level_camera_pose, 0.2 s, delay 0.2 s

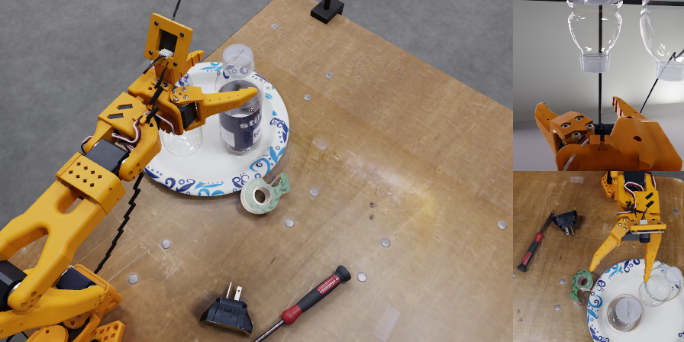R -49 357 319, 51 7 86, -86 0 51, 71. Camera 577, 1 89 46, 100 -1 0
R488589330551507586414500551071

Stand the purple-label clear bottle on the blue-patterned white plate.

R487590330551508586414500551072
